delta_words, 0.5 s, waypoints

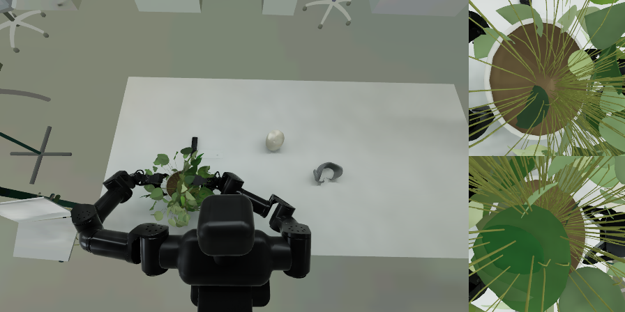R -202 1282 270, -65 76 3, 6 1 100, 85. L -360 1280 278, 62 78 -2, -4 0 -100, 84. Camera 1403, 0 94 34, 100 0 0

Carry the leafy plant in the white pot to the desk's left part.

R left 39 up 2 near 11 tipaway 1 ccw 2 tipleft 3 close 5 L right 4 down 12 near 9 tipaway 1 cw 1 tipright 3 close 4
